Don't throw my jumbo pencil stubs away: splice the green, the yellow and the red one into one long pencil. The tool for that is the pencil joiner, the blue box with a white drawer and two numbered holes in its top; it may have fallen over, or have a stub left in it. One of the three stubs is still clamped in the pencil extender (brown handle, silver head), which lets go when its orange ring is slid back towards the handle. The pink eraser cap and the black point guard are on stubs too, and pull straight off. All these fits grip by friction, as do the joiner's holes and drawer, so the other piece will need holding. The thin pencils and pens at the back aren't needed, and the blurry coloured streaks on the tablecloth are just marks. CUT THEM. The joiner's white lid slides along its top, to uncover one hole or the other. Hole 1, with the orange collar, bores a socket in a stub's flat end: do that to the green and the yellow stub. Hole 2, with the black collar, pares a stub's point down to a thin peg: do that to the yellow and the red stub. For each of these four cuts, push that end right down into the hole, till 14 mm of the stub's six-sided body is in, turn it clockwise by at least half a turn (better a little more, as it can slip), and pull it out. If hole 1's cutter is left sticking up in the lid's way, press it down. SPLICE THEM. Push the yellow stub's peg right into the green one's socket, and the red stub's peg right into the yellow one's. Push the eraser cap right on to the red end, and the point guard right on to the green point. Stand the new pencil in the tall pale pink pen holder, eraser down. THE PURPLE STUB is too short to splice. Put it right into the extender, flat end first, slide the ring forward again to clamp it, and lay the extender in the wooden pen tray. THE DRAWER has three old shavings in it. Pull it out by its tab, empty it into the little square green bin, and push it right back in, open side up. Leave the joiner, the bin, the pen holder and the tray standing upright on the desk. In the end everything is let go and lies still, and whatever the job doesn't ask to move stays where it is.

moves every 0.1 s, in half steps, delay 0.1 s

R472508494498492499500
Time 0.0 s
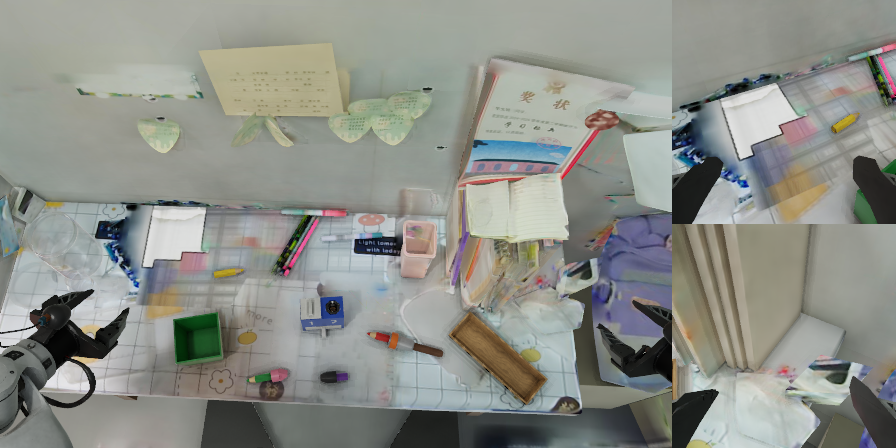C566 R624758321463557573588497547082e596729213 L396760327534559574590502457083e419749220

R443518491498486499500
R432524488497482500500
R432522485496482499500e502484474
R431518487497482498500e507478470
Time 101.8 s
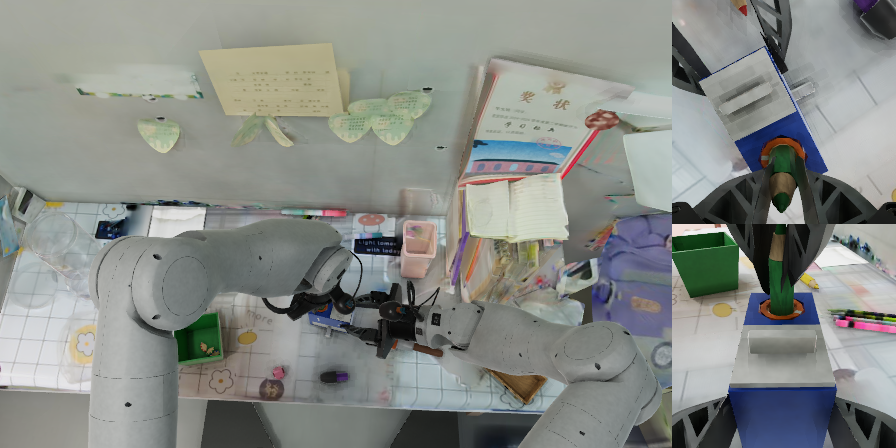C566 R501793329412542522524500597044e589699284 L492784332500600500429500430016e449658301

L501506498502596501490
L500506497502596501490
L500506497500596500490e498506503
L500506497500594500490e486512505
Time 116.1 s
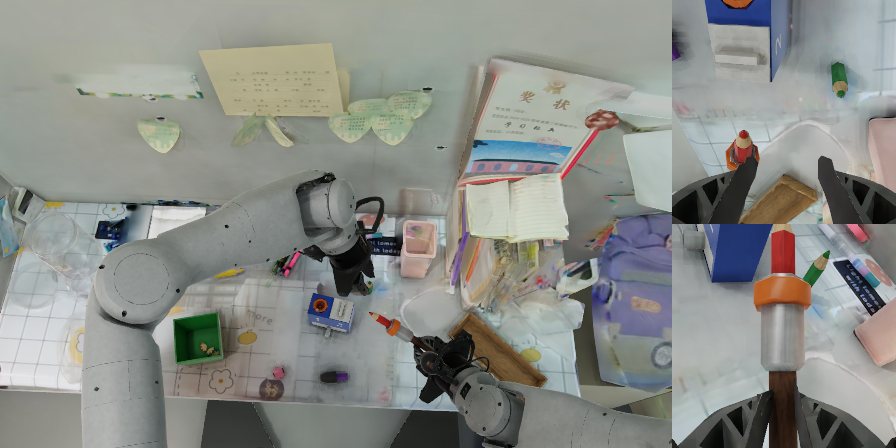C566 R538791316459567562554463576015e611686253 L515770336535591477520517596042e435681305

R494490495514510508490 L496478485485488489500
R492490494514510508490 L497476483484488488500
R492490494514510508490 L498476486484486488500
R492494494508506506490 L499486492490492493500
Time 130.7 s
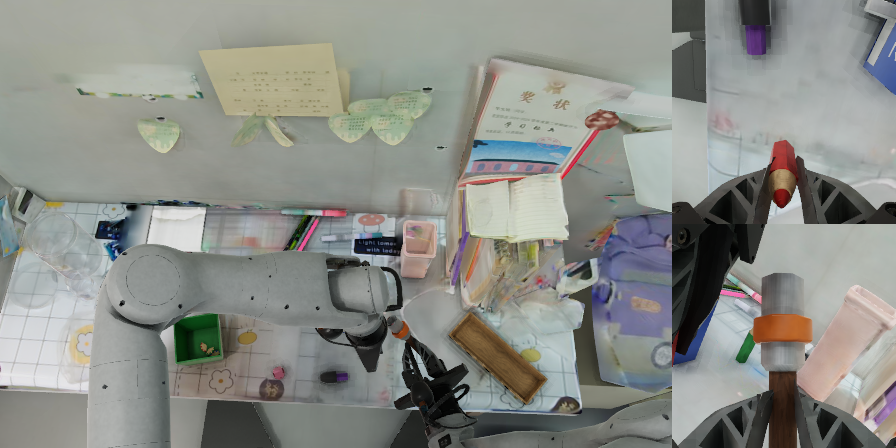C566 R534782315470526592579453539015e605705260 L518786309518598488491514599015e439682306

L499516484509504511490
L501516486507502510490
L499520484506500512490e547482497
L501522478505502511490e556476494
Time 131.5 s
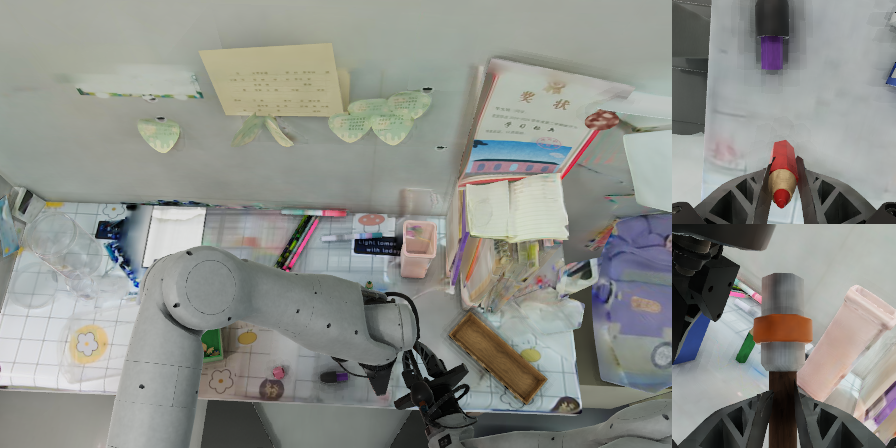C566 R534782315470526592579453539015e605705260 L518794303503600497490503599015e456677305

L500512500505502504490
L499512502
L500512497
L501512496500500503490e519496494
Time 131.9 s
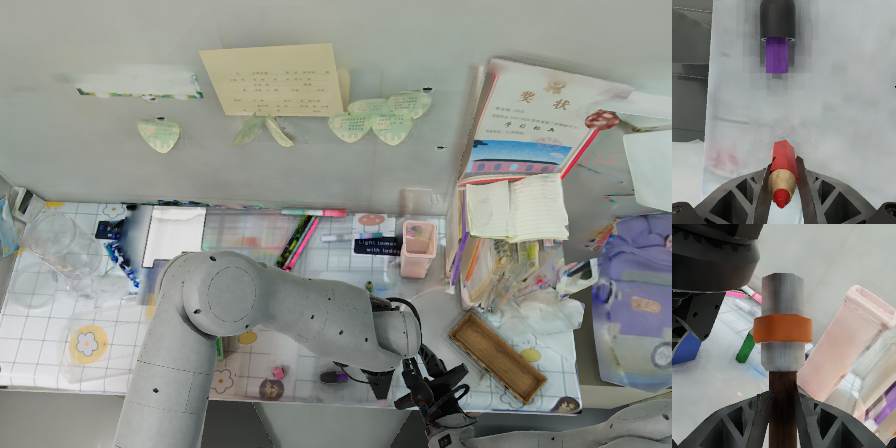C566 R534782315470526592579453539015e605705260 L518796302500600499491501600015e461675303

L501512496e523494492
L501506498
L499506502
L500508500
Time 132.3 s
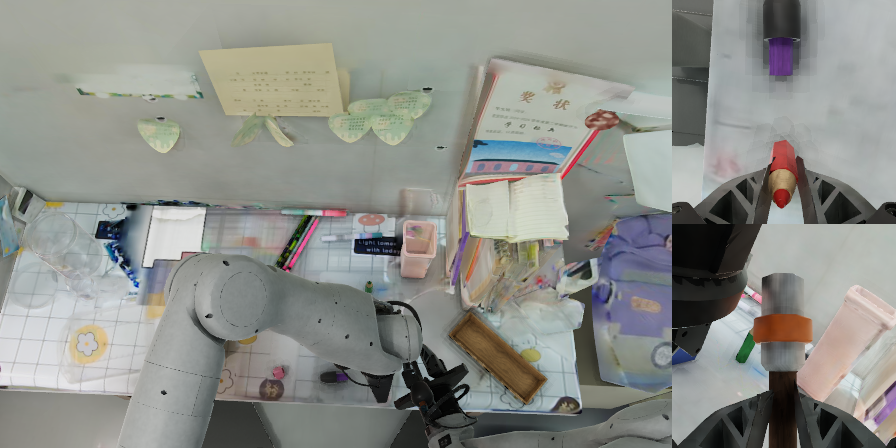C566 R534782315470526592579453539015e605705260 L518798302499600500491500600015e464675303

L501510498
L501512498
L501512498
L500512497
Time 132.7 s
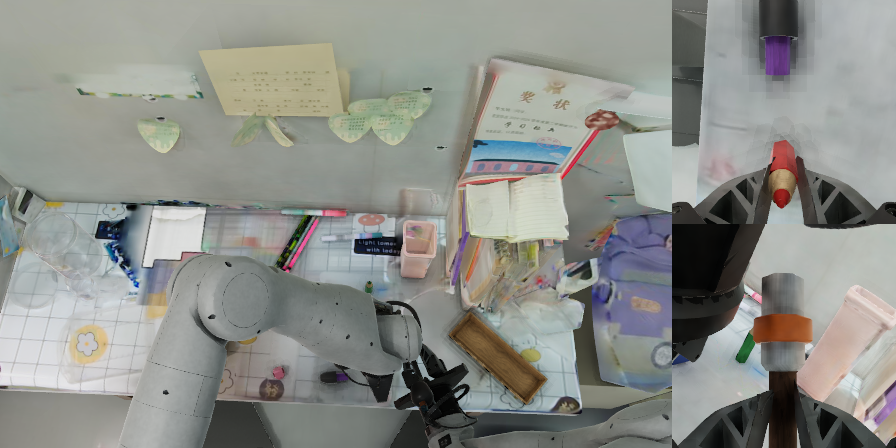C566 R534782315470526592579453539015e605705260 L518800302499600500491500600015e465676303

L500512497
L501510498
L502506497
L502504497
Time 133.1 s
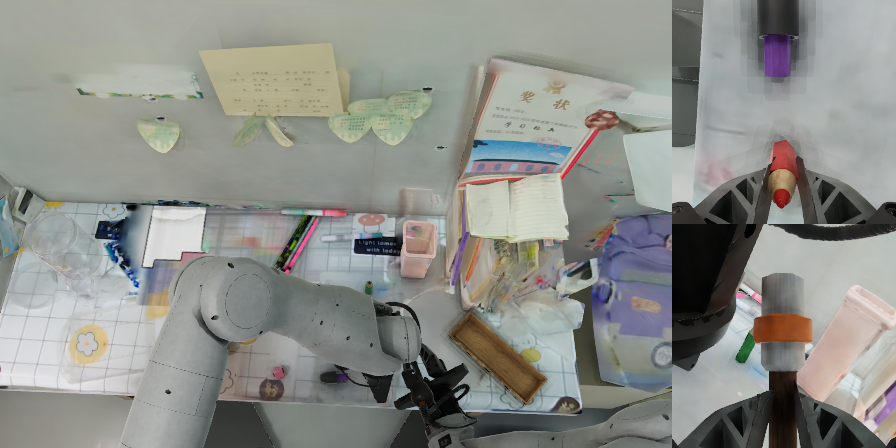C566 R534782315470526592579453539015e605705260 L518801302499600500491500600015e465677303

hold
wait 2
L501502498500500500524
L500502500500500500524
L500500500500500500519
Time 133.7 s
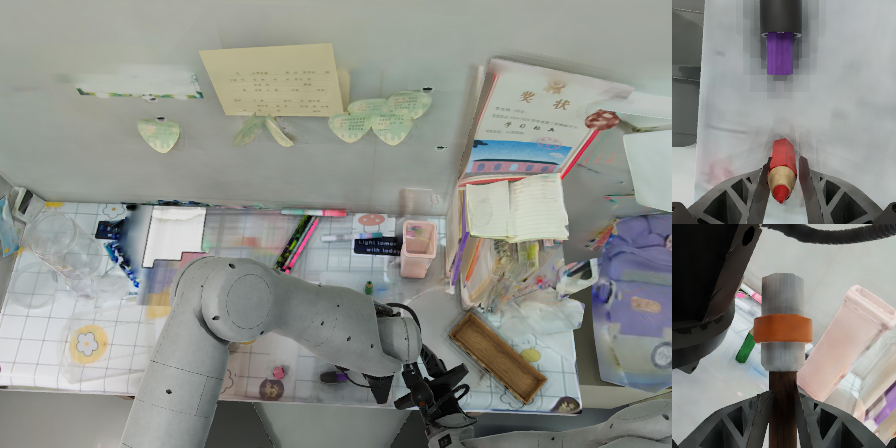C566 R534782315470526592579453539015e605705260 L518802302499600500491500600027e465678303

hold
hold
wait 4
L500466500
L500432500
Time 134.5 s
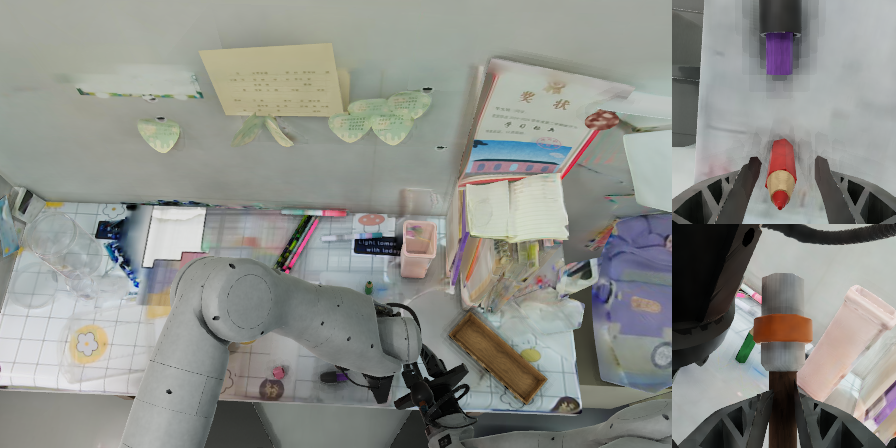C566 R534782315470526592579453539015e605705260 L518801301499600499491501600038e464676303

L496422505502498494500
L488432506503496490500
L478458504500492483500
L476478502501490478500
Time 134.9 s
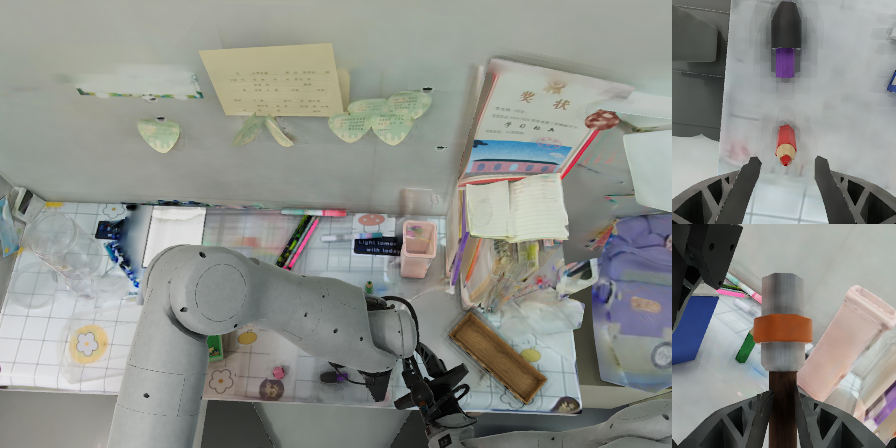C566 R534782315470526592579453539015e605705260 L517788301504600499489501599038e458667303

L467492501501490478500e432484502
L476496500501494486500e456488500
L473498500499494487500
L476502500500492480500
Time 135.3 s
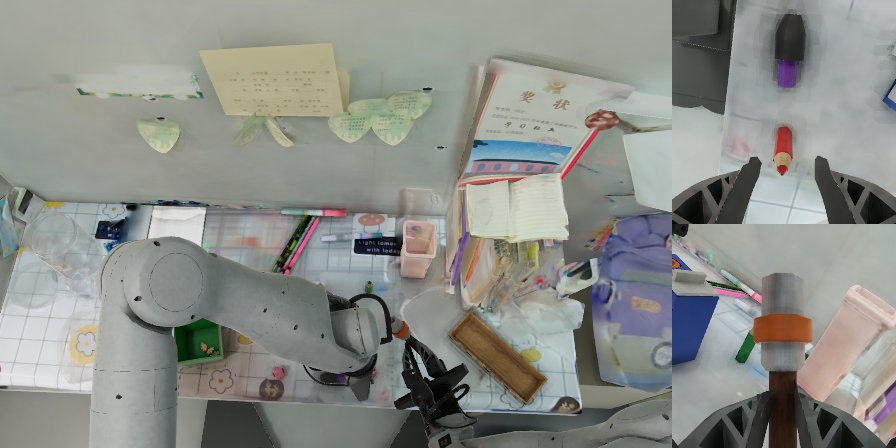C566 R534782315470526592579453539015e605705260 L513786301518598500484503599038e446664303

L467506498498490479500
L474504496498494486500
L475506494498494486500
L476510495498492482500
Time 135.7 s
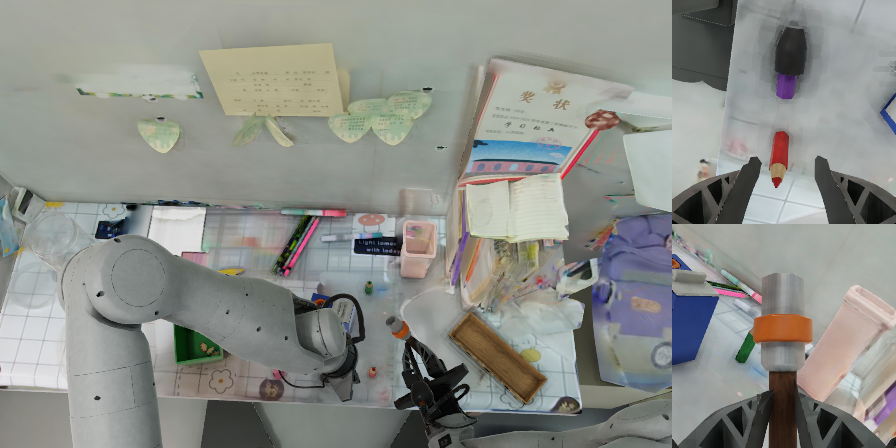C566 R534782315470526592579453539015e605705260 L508787301531595502480505598038e434665303

L466514493497490480500
L475510494496494485500
L475510494496494485500
L476510495498492482500
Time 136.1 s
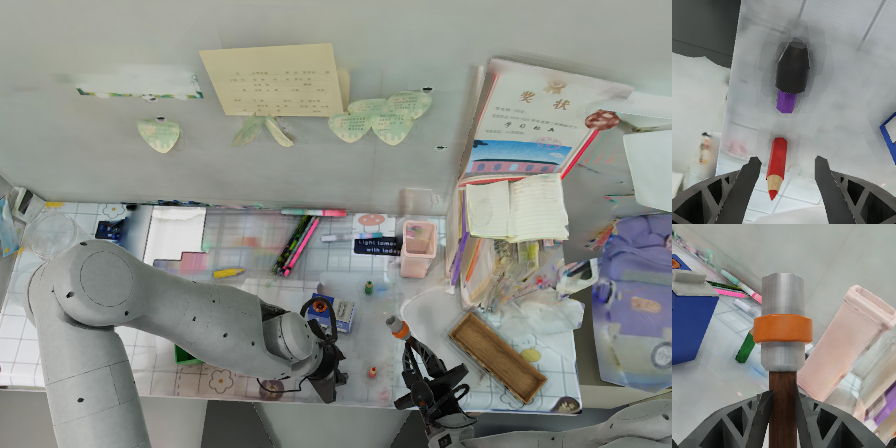C566 R534782315470526592579453539015e605705260 L504788301543590502477509597038e424668301

L469516492496490482500
L473512493496492485500
L484508495474456491500
L494504495449422495500e442548478
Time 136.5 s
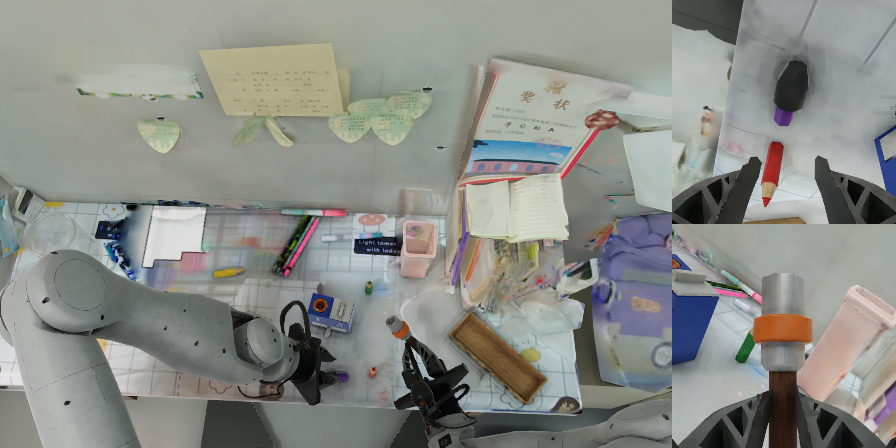C566 R534782315470526592579453539015e605705260 L499790300553585504467516593038e414673298

L501500496440410494500e440556474
L501500498440408494500
L502500501442408495500
L502500501444408496500
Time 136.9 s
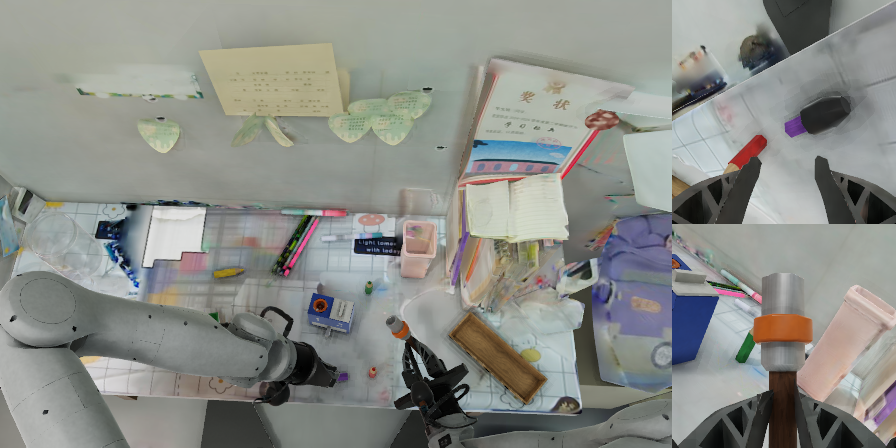C566 R534782315470526592579453539015e605705260 L499790300553584503423547542038e405682294

L500502500442408495500
L501502496442410495500e463554466
L500502497442410495500e464556464
L501502496440408494500
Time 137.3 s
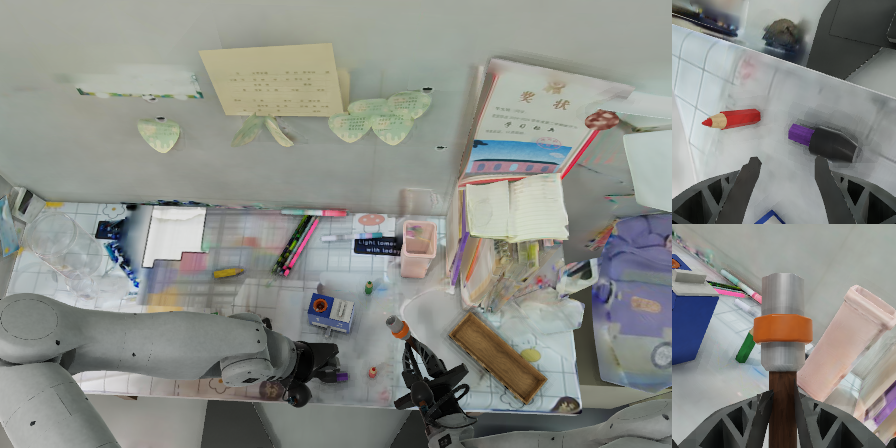C566 R534782315470526592579453539015e605705260 L499790301553584504422551465038e398691289

L499502494441408497500
L501502496442410495500
L502500494441410492500
L499502494440410494500
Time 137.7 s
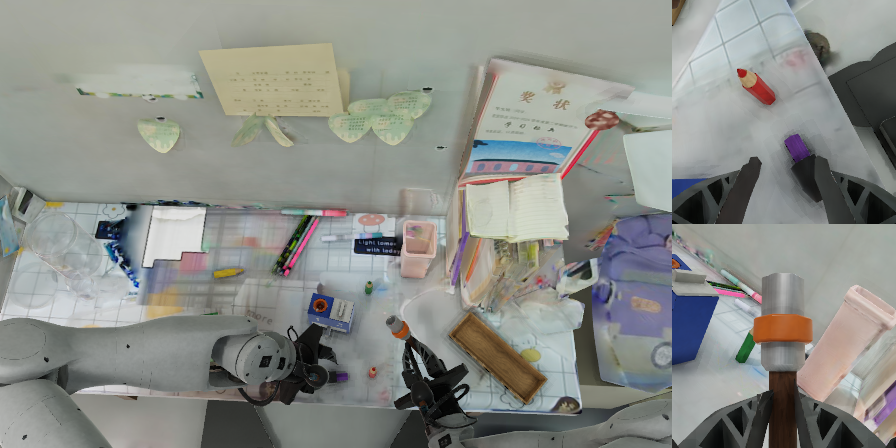C566 R534782315470526592579453539015e605705260 L499790301554584504469524408038e394699283

L495508494464448491500e480544459
L490514493488484489500e480526463
L482520494495494489500
L484518498497496490500
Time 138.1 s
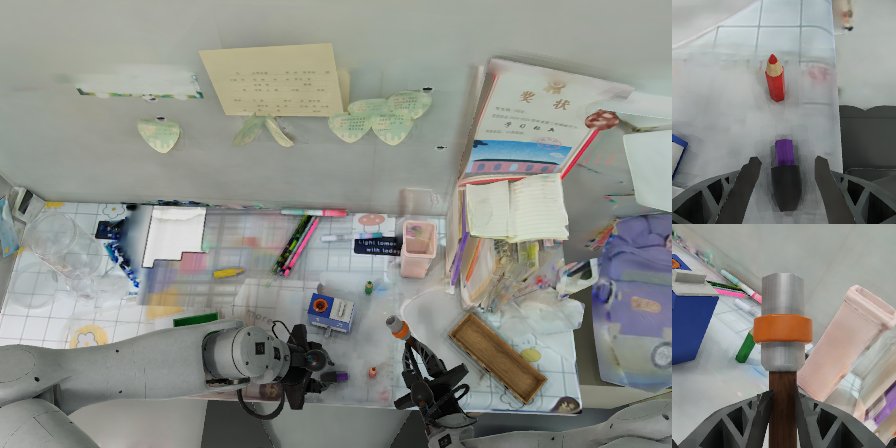C566 R534782315470526592579453539015e605705260 L498791300558581504500504400038e390706276

L484516498497496493500
L485516497496496495500
L488512496498498496500
L490512497498498496500
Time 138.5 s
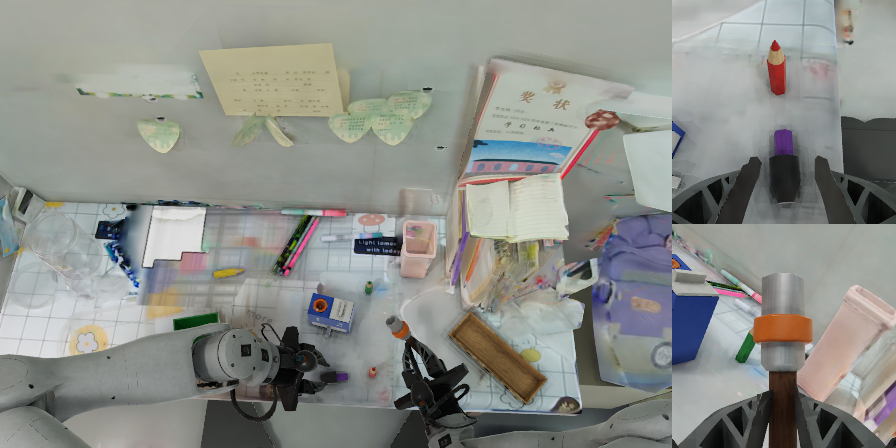C566 R534782315470526592579453539015e605705260 L496794300563578504503503400038e388706272

L490510497499498494500
L488512499499498494500
L490512497
L490510497498498496500
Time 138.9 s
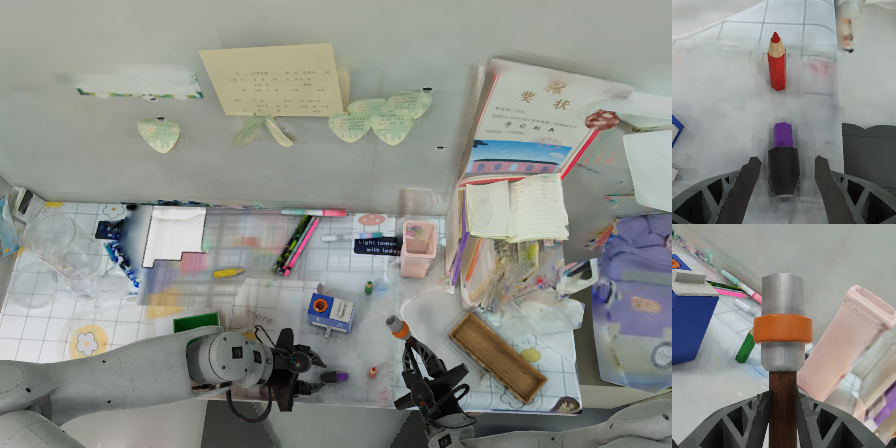C566 R534782315470526592579453539015e605705260 L495795300566575504504502400038e387707271

L491508499499498494500
L488512499498498496500
L490510497498498496500
L490510497498498496500
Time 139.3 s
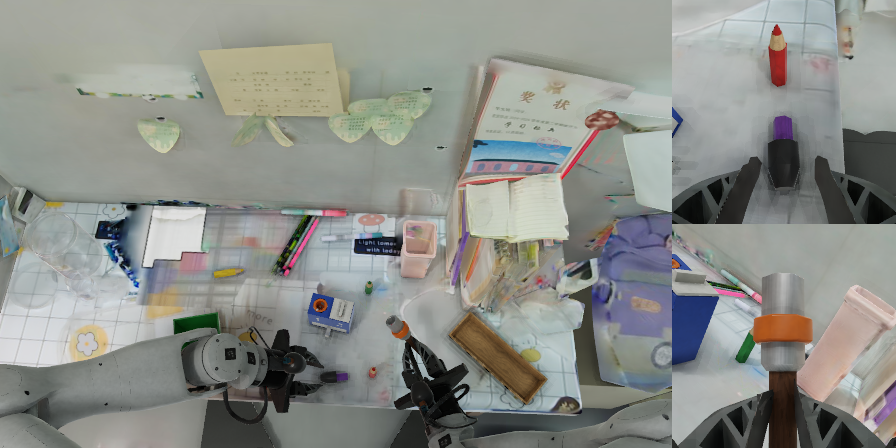C566 R534782315470526592579453539015e605705260 L493796300568573505505501400038e386707269

L490510497498498496500
L490510497498498496500
L490510497498498496500
L492508497
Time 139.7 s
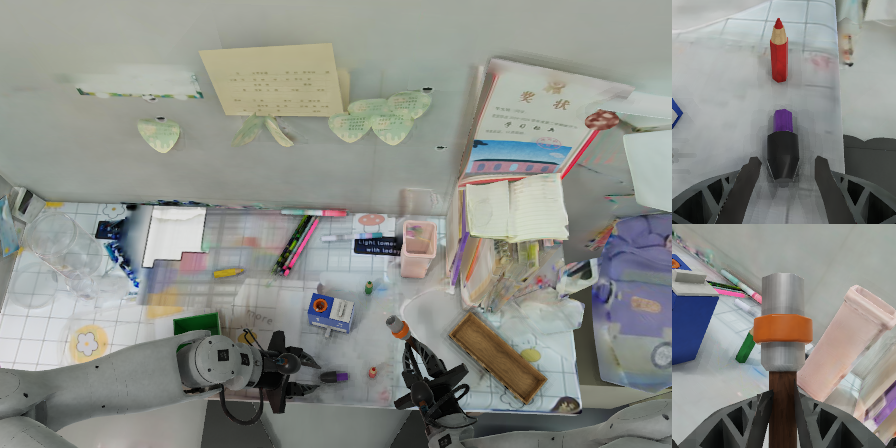C566 R534782315470526592579453539015e605705260 L492798299571570505506500400038e386707268

L497506498
hold
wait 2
L506508499
L510512500
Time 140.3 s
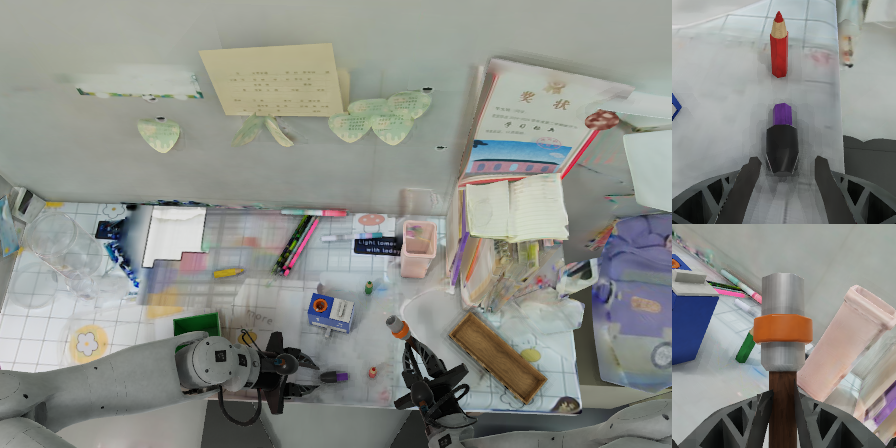C566 R534782315470526592579453539015e605705260 L492799299571570505507500400038e386707268

L513514499
L513512499
L511510498
L510510500501498498500
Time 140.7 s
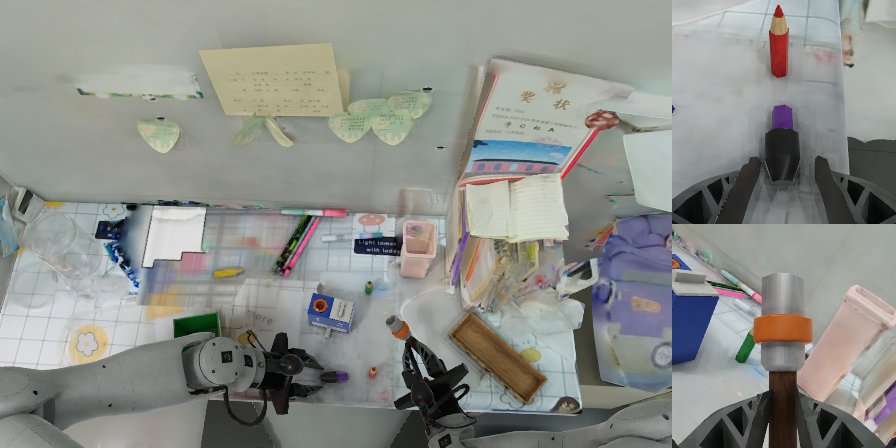C566 R534782315470526592579453539015e605705260 L494801299571570505507500400038e387709269

L508510499
L505508496
L506506499
L506506502
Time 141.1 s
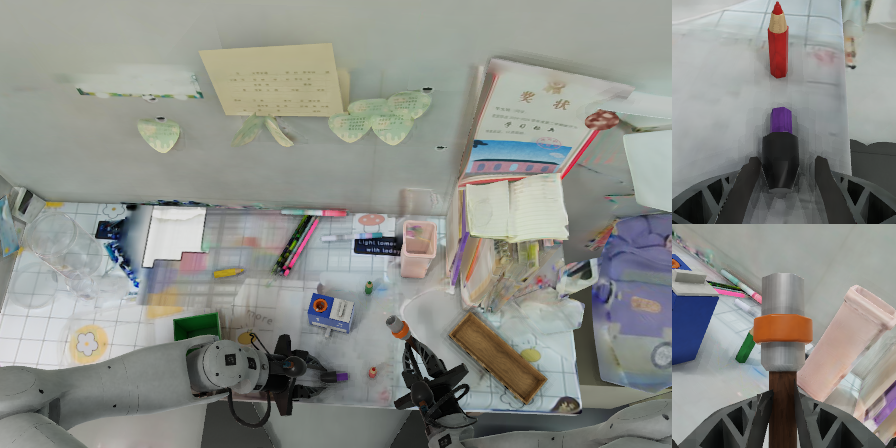C566 R534782315470526592579453539015e605705260 L495803299572570506508500400038e388711270

L507506500
L507506500
L507506500
L507508500
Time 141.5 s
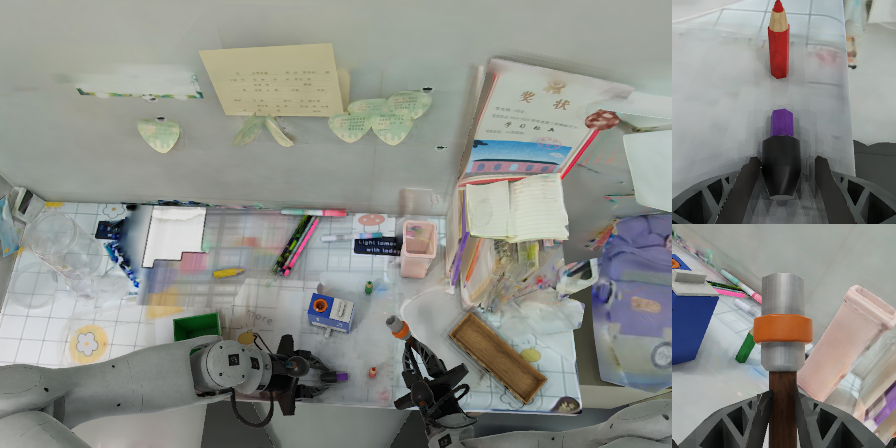C566 R534782315470526592579453539015e605705260 L496804300572570506508500400038e389712271

L507508500
L507506500
L507506500
L507508500
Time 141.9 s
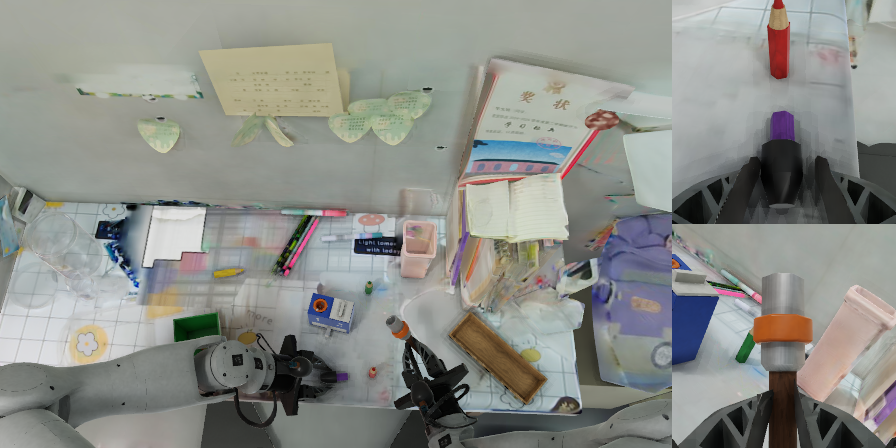C566 R534782315470526592579453539015e605705260 L498805300572570506508500400038e390713271

L506506499
L504502498
hold
hold
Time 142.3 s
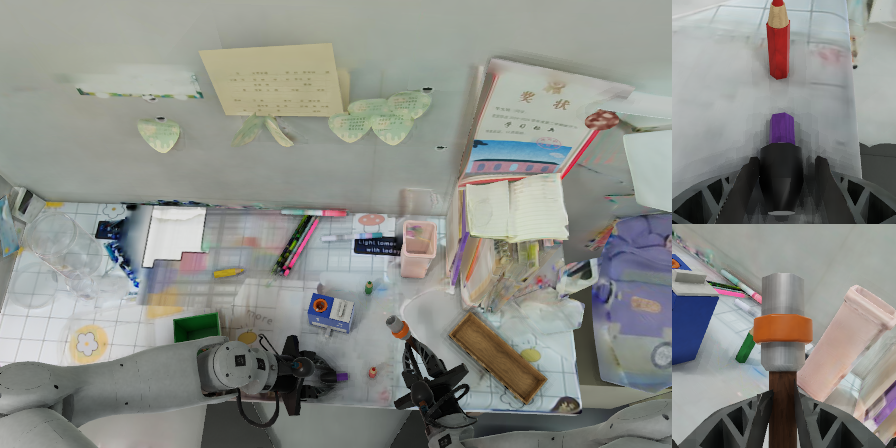C566 R534782315470526592579453539015e605705260 L499806300572570506508500400038e391714272

hold
L500500500500500500472
L500500500500500500472
L500500500500500500484
L500500500500500500488
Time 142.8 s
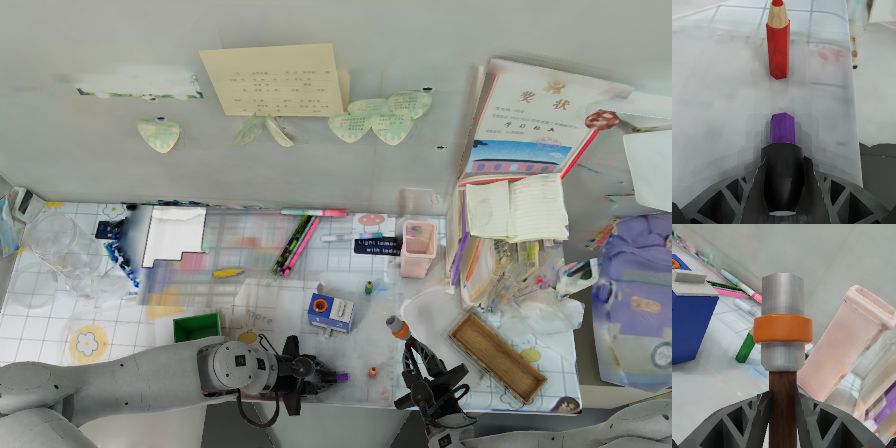C566 R534782315470526592579453539015e605705260 L499806300572570506508500400023e391714272

L500500500500500500488
L500500500500500500488
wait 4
L502476501
L502454501499500502490
L509426519499506512490
L515412531498512520490
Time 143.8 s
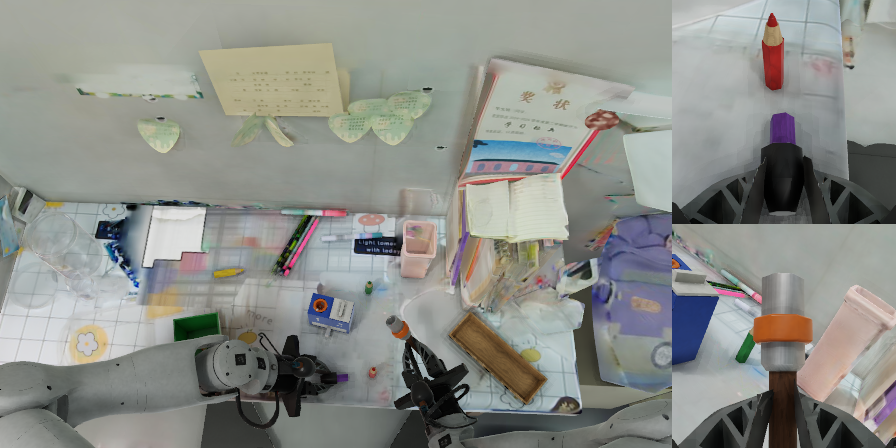C566 R534782315470526592579453539015e605705260 L499801299569572504507498400023e391711273

L529396546501516523490
L533398546501518526490
L535408547501518523490
L532420545501518523490e560460568
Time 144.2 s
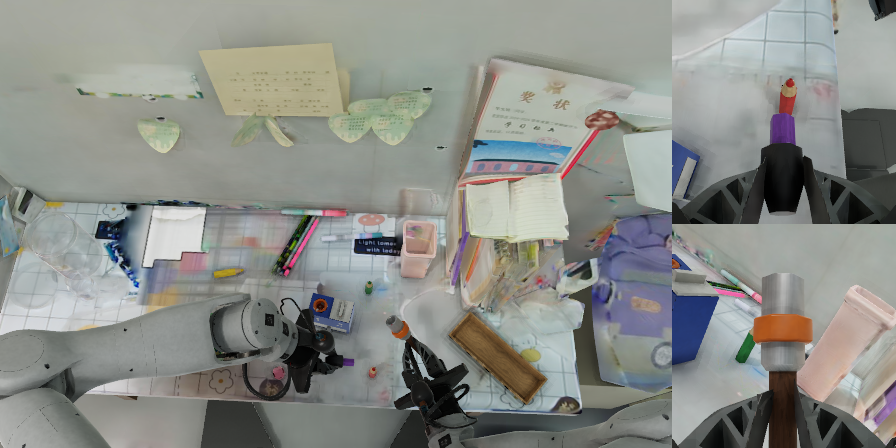C566 R534782315470526592579453539015e605705260 L502784305554584494497495400023e396704283

L527432544500518524490
L530436544500518524490
L529444546498516526490
L527450542498516526490
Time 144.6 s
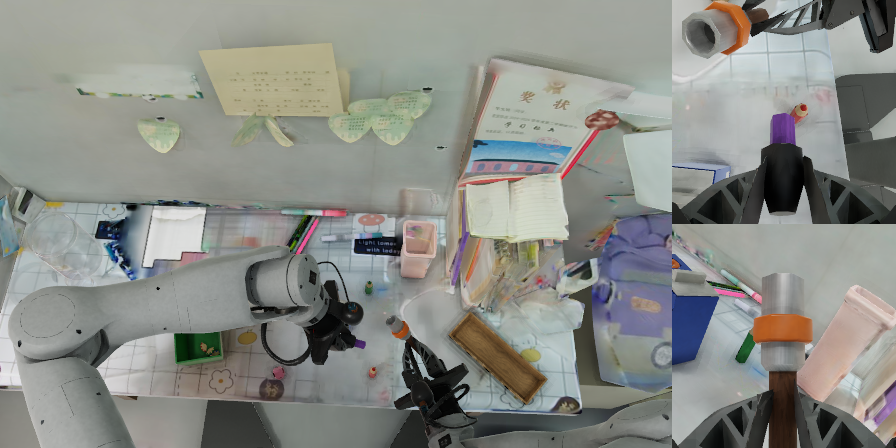C566 R534782315470526592579453539015e605705260 L507772311537592485486489402023e410694295

L526456543498518526490
L524460542497518525490e610412535
L520474537498514520490e598426521
L514482532502512518490
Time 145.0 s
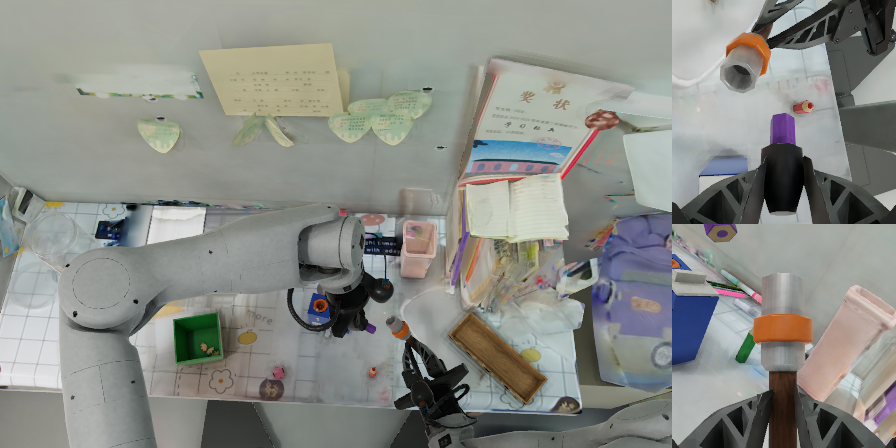C566 R534782315470526592579453539015e605705260 L511765318518596477476482405023e428681304

L512490524499510514490
L513490519498508513490
L510492517497506510490
L509496514499506509490
